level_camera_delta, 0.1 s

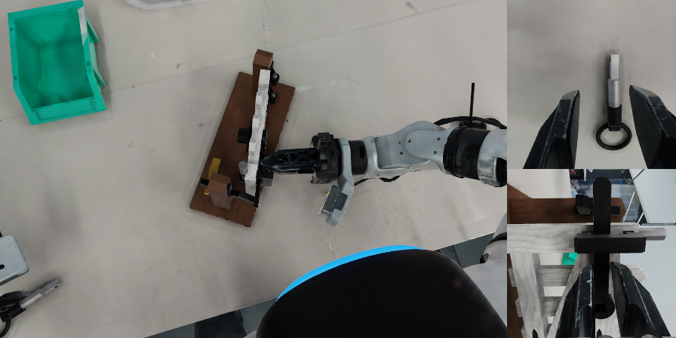R 20 574 176, -100 1 -6, -1 -100 0, 12. L -322 604 17, 23 96 14, 52 0 -85, 34. Camera 675, 0 96 28, 100 0 0

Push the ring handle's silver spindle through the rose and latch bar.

R500500500500500500488 L468507462495494508501
